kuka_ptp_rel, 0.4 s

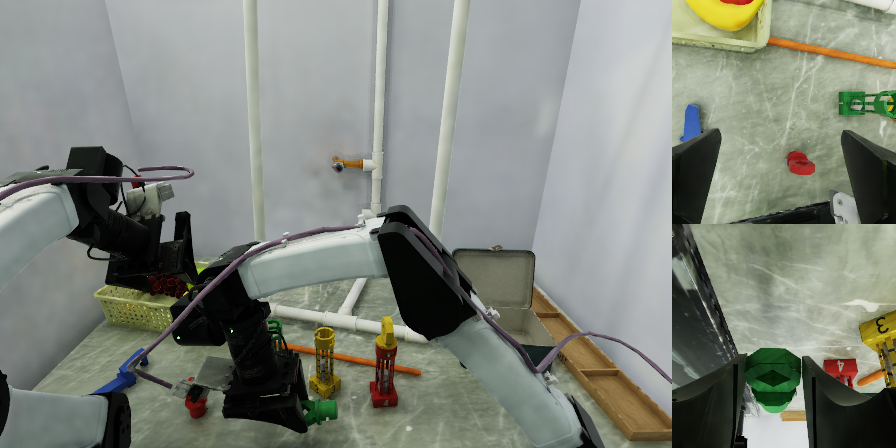R joints 77 134 116 -82 4 -14, 101 59 57, 3 -18 -98, 100 4 3, 38. L joints 10 48 55 -52 21 3, 226 290 213, 72 -22 -66, -10 -97 21, 89. Camera -321 -11 520, 94 3 -35, 3 -100 0

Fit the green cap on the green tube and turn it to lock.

R: PTP_REL {A1 0.83, A2 -13.12, A3 -17.28, A4 19.46, A5 2.33, A6 5.29}
R: GRIP(0.0)
